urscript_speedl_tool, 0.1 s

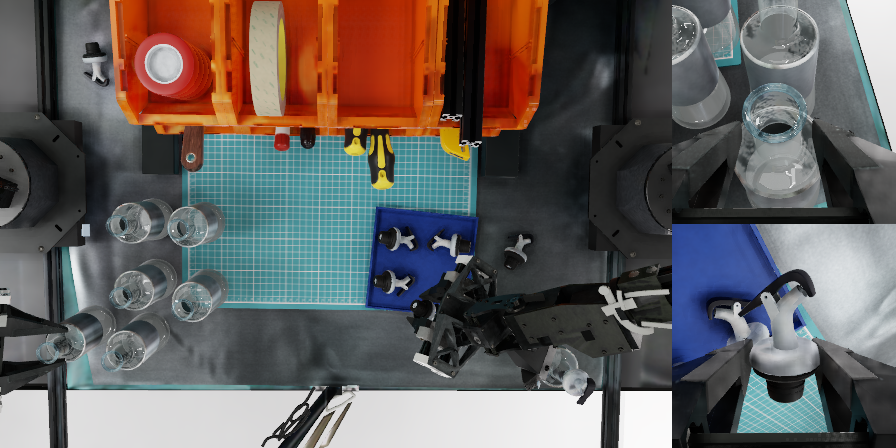R 124 780 -173, -38 91 -15, -44 -32 -84, 31. L -372 743 -213, 84 53 -10, -13 2 -99, 36. Camera 866, 0 100 -7, 100 0 0

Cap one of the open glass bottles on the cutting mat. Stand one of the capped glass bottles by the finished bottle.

speedl(in_tool([0.000, 0.000, 0.000, 0.00, 0.00, 0.00]), a=5) # right
rq_move(164) # right
speedl(in_tool([0.003, -0.001, 0.004, 0.00, 0.00, 0.00]), a=5) # left
rq_move(95) # left
